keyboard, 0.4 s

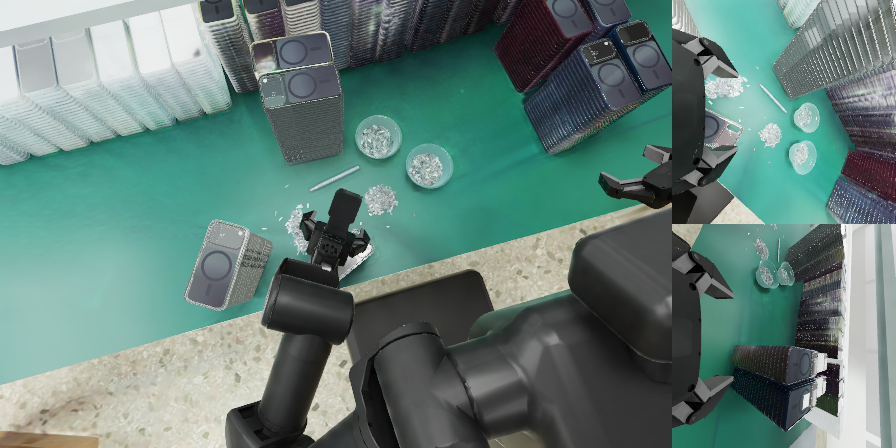R 572 758 294, -41 58 71, 86 0 50, 107. L 3 815 175, 14 81 57, 94 8 -34, 99. Camera 968, 0 98 21, 100 0 0

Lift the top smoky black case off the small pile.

L> a8 f36 s46 k13 e18 j6 x1
